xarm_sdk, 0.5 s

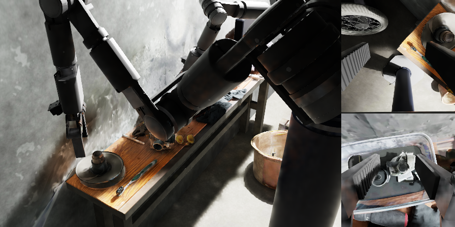R 547 -181 70, 42 -7 -91, -17 -98 -1, 49. L 451 416 218, -7 2 -100, 66 -75 -6, 74. Camera -120 886 774, 47 -69 -55, -83 -56 0
right.set_servo_cartesian([547.1, -181.4, 69.9, -179.6, -25.0, -10.2])
right.set_gripper_position(561)
left.set_servo_cartesian([451.5, 415.9, 217.9, -176.5, 2.2, 41.2])
left.set_gripper_position(839)

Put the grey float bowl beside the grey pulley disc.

right.set_servo_cartesian([547.3, -182.3, 63.9, -179.9, -24.7, -10.0])
right.set_gripper_position(563)
left.set_servo_cartesian([451.7, 416.1, 217.8, -176.5, 2.1, 41.3])
